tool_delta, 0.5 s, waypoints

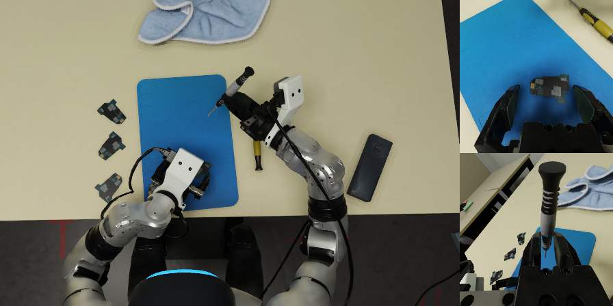R 64 689 232, -69 28 67, 71 48 52, 14. L -7 826 122, 37 67 64, 86 2 -51, 70. Camera 855, 9 98 18, 100 -9 0

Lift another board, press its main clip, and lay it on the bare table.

R500500500500500500486 L501508509499502500501
